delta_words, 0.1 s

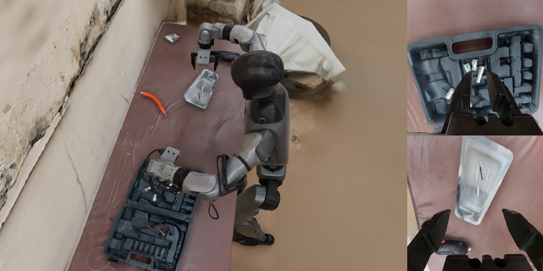R 12 995 1032, -1 99 -17, -99 1 14, 81. L -116 1060 539, 15 94 30, 91 -1 -41, 21. Camera 1119, 1 83 56, 100 -1 0

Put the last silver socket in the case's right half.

R right 0 tipaway 0 open 1 L left 3 up 35 near 6 tipaway 0 open 41
